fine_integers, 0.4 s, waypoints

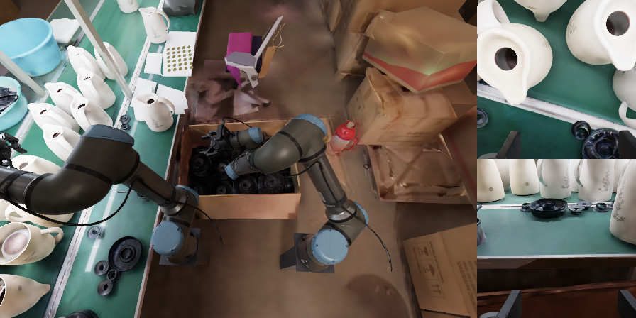R 481 251 89, 0 94 -35, 100 0 -1, 88. L 238 878 319, 1 0 -100, 95 31 1, 88. Camera -120 22 1088, 47 3 -88, 5 -100 -1
48056,25141,8870,-14677,-14628,-10135,8760,23768,87822,31870,18485,25333,78,8760

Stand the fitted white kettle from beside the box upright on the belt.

done
